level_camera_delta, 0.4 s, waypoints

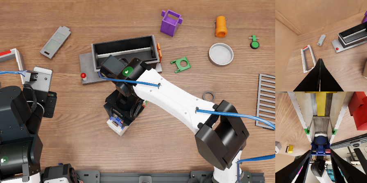R -55 782 162, -31 88 -37, 79 2 -61, 48. L -257 632 226, -12 57 81, 94 34 -10, 0. Camera 895, 1 95 31, 100 -1 0

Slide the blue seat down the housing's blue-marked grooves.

R503515496499500498457 L500500500
